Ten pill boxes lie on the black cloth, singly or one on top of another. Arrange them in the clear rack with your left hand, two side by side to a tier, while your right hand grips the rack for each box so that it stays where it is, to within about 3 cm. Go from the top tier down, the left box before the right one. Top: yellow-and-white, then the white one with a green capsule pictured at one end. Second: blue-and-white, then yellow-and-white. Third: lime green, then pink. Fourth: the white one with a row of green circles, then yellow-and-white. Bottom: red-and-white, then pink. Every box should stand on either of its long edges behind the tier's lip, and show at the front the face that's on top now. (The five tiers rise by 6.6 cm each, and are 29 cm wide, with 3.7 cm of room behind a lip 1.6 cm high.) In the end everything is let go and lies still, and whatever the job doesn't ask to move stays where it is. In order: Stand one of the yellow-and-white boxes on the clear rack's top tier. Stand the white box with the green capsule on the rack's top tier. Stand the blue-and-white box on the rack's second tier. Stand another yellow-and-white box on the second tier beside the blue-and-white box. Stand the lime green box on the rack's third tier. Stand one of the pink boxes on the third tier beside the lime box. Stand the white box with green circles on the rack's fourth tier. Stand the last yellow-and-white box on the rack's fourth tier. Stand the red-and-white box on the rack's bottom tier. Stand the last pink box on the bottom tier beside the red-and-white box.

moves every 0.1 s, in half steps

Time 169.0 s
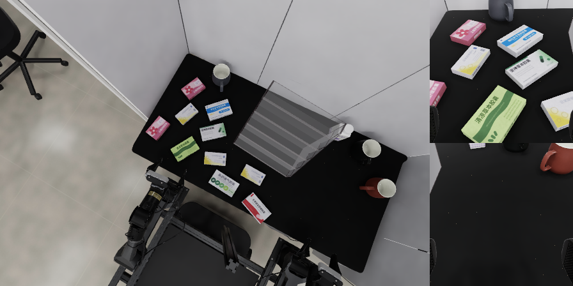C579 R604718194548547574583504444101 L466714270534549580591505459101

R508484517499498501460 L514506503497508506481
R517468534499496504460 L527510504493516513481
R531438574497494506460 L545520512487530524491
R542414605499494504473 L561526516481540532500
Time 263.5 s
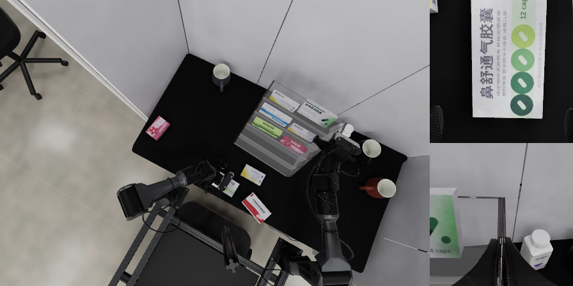C579 R614688297551540576582503443002 L507748258520598492447504415094

L499510493493500504500
L499508493494500503500
L497508494496500504500
L497508494496500504500
L496508493496500504500
L496508493496500504500
L496508493496500504500
L496508493496500504500
L496508493496500504500
L497506494496500504500
L497506494
L497506494
L499504496
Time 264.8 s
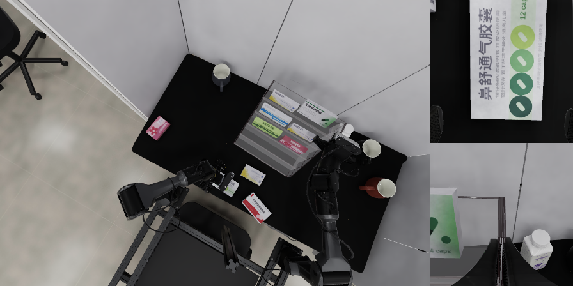C579 R614688297551540576582503443002 L507749258519598491447503415094

L499504496
L497504494
L497504494
L497504494
L499504496
L499504496
L499504496
L499502496
L499502496
L499502496
L499526496496502501500
L499550493494502503500
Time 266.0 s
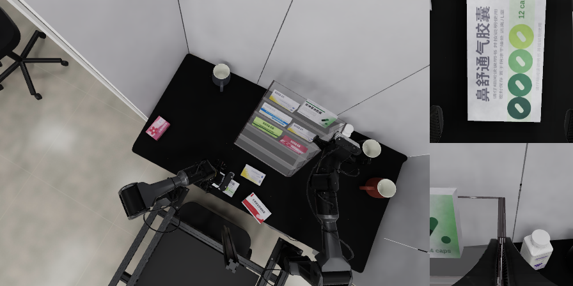C579 R614688297551540576582503443002 L507751257518598490447501415094

L500562497
L501560501
L503548503
L503538503
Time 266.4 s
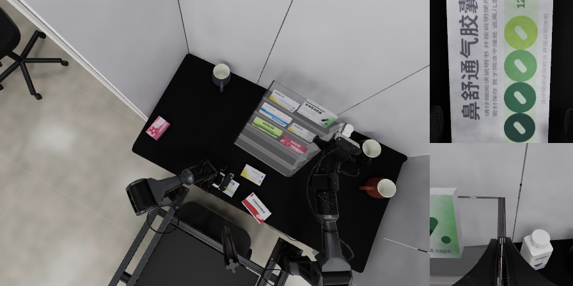C579 R614688297551540576582503443002 L507760257517598489446500416094

L500522503499498499465
L500512503499498499465
L499506501500500500480
L499504501500500500489
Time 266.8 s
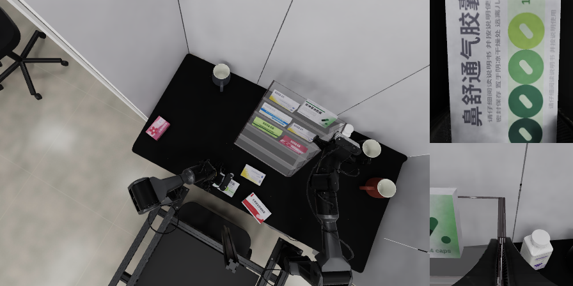C579 R614688297551540576582503443002 L507762257518598489447500416072

L497504500499500501489
L497504503500500500489
L499498501
L500490503501498499490
L503476506503498497490
L507464510504500496490
L528450531518508479490
L545442551531512466490
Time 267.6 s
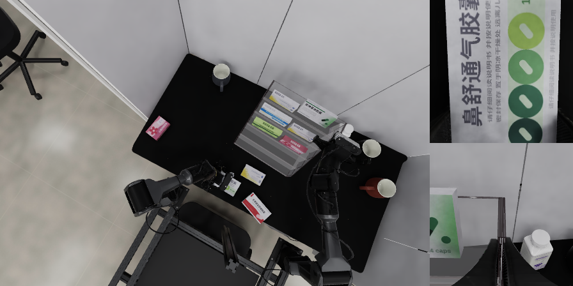C579 R614688297551540576582503443002 L509757259523597493446506416072

L566438575550516451490
L583436595561518439490
L590424608570516437490
L587416614575514440490
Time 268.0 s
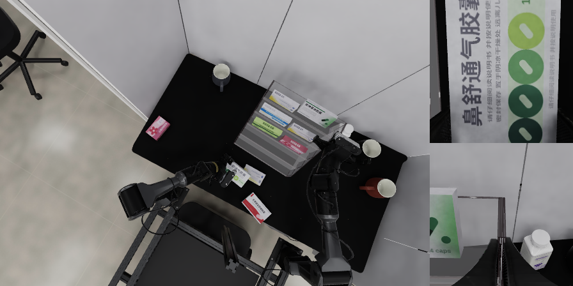C579 R614688297551540576582503443002 L522749272553583518447549431072

L589406612575506445490
L589398609575502448490
L580404598574498455490
L575404589574494461490
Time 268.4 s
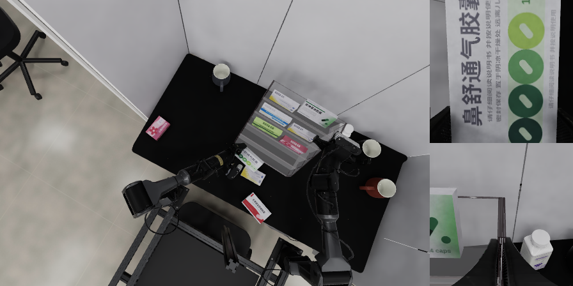C579 R614688297551540576582503443002 L535737288573553544463584460072

L562404579575490465490
L551406571574488466490
L539416562568484472490
L532426558564482476490
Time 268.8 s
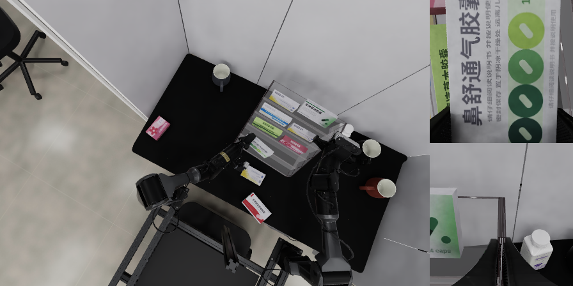C579 R614688297551540576582503443002 L543727299575521562478597494072

L525450545547484485490
L520470537531488489490
L514486526517492494490
L511492520510494496490
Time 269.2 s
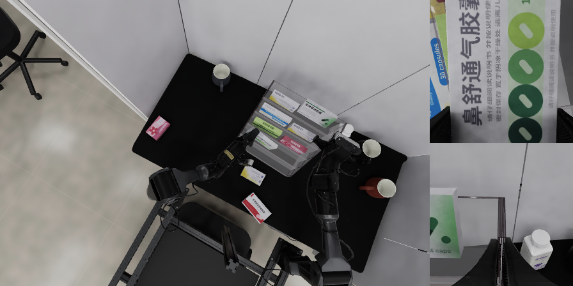C579 R614688297551540576582503443002 L547725305572508569481598509072

L508490514506496497490
L506488511504496496490
L503484508504498496490
L501484507504498496490
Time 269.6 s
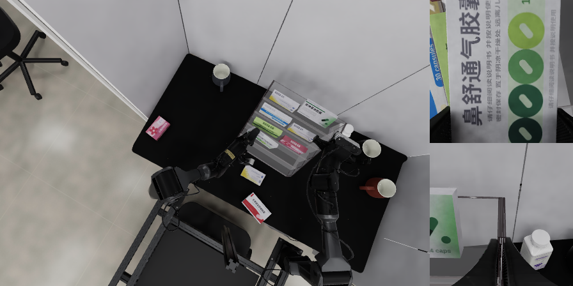C579 R614688297551540576582503443002 L547726305572508569481598509072

L501484507504498496490
L501484507504498496490
L501484507504498496490
L501484507504498496490
L501484507504498496490
L501486507
L500492506
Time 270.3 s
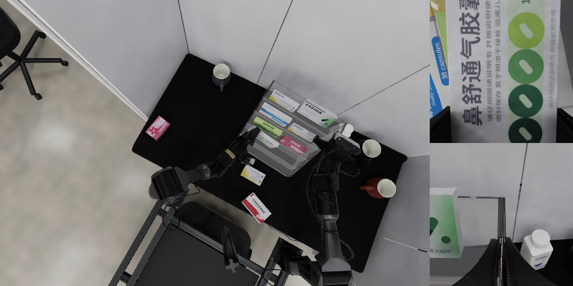C579 R614688297551540576582503443002 L548724306572506570482598510072

L500496503
hold
hold
L501508507
L504516510501498501490
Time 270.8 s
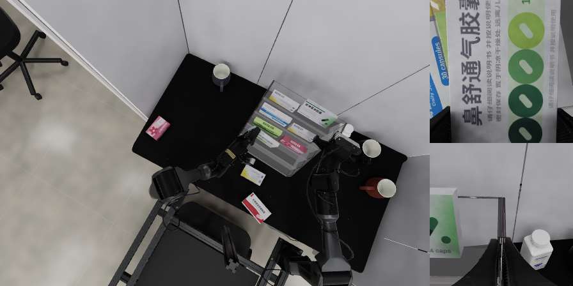C579 R614688297551540576582503443002 L548725306571505570482598511072

L506528506501498504490
L504534501499498504490
L499538493496500507490
L493540490493502510490
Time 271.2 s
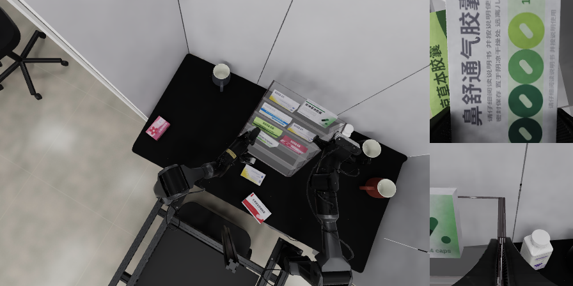C579 R614688297551540576582503443002 L548729307570507571479597510072

L493536487493502510490
L493532487491502508490
L497520489494502506514
L499512490496502504512
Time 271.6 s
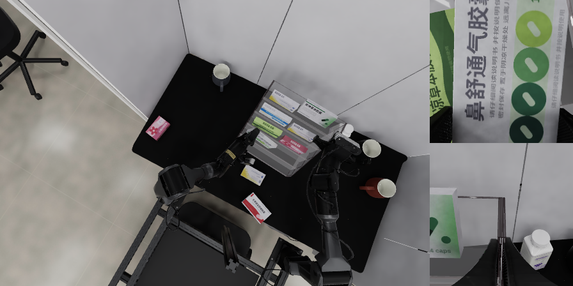C579 R614688297551540576582503443002 L548731306570510570478597509079

L494506486494504503507
L490504482496504501500
L486502480
L486500477
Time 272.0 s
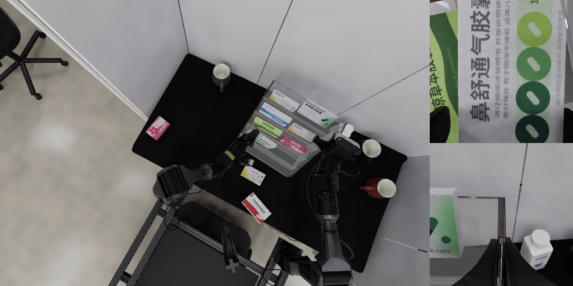C579 R614688297551540576582503443002 L547731305571510570477597509082

L483498477
L483498477
L475498472499502499500
L468498465
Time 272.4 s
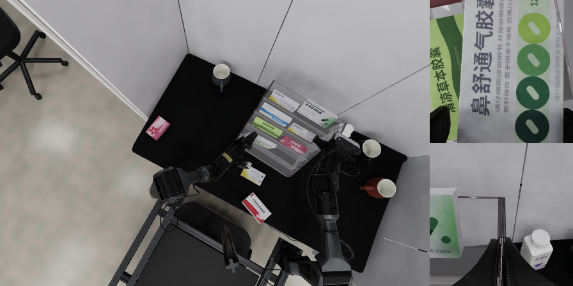C579 R614688297551540576582503443002 L544731301572510569478597509082

L459496459
L456496456497502497500
L469498469
L483500483
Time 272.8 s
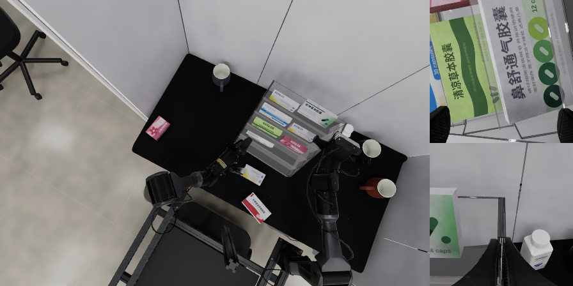C579 R614688297551540576582503443002 L539730296572510569479597508082

L492500491
L494500494
L494502494
L494502494
L494502494
L494502494
L494502494
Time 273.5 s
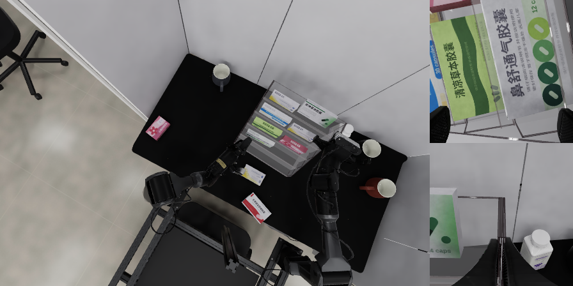C579 R614688297551540576582503443002 L539729296572509569479597509082

L494502494
L494504494
L497504494
L500504497
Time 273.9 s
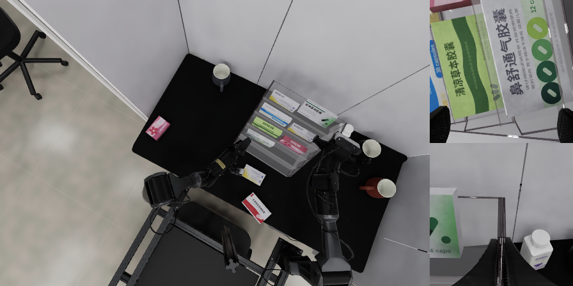C579 R614688297551540576582503443002 L538729295572510568479597508082

hold
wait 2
L501510496492502503500
L504518493482504504500
L510534484460506508500
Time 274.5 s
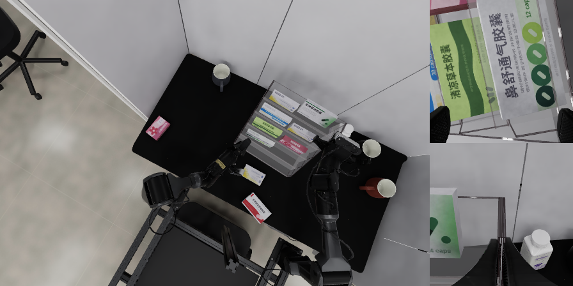C579 R614688297551540576582503443002 L538731294573515567478597503082

L513544482443506511500
L513544476433506512500
L511542472429506514500
L507538465428506515500
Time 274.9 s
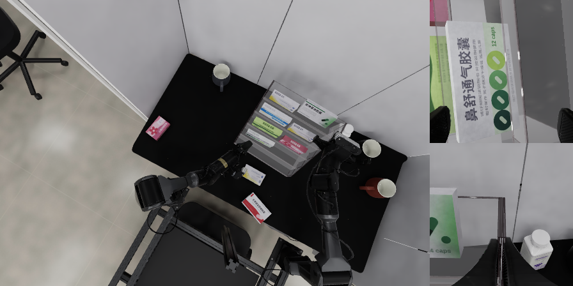C579 R614688297551540576582503443002 L540737289573542554470591470082

L504536459426506517500
L504536453424506519500
L502534451421506522500
L496528445415504525500
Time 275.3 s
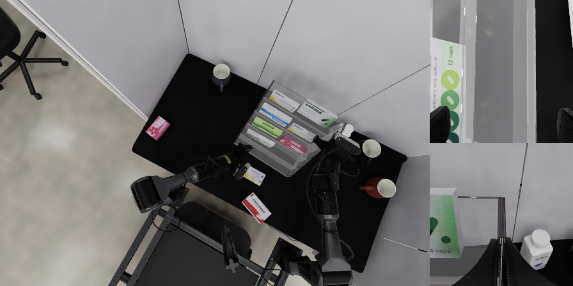C579 R614688297551540576582503443002 L540741282568567528461566436082

L493526439408504529500
L488524433405504532500
L483518429405506535500
L488518439425506527500
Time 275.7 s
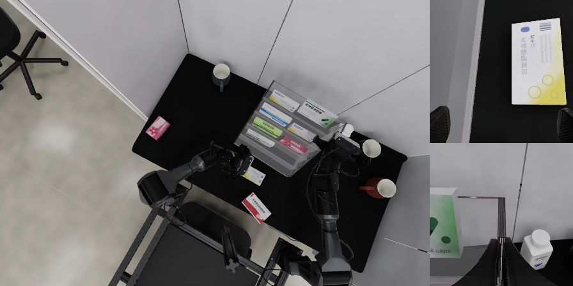C579 R614688297551540576582503443002 L539743273556582489453521414082

L496522450445504521500
L506528469469502511500
L511530480483500506500
L509520489492502503500
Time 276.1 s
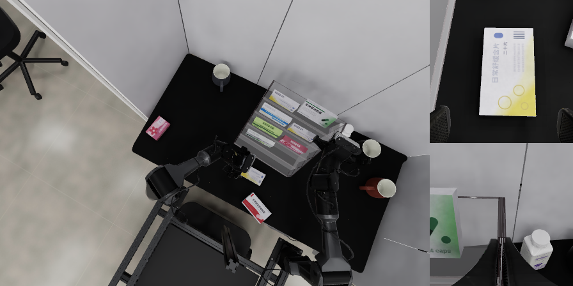C579 R614688297551540576582503443002 L539747269550583475453502412082

L506512492
L501506496
L501504496
L503504497
L503504497
L503504497
L503504497
L503504497
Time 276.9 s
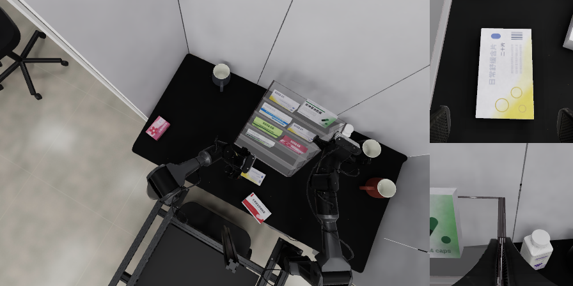C579 R614688297551540576582503443002 L540748268550583474452501412082

L501504499
hold
hold
hold
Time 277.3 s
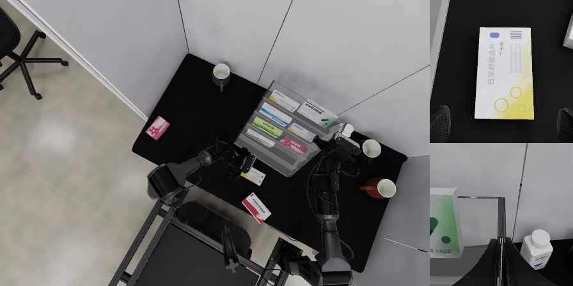C579 R614688297551540576582503443002 L540748268549583473452501412082

hold
L511522494
L518548487
L523560486
L518562487
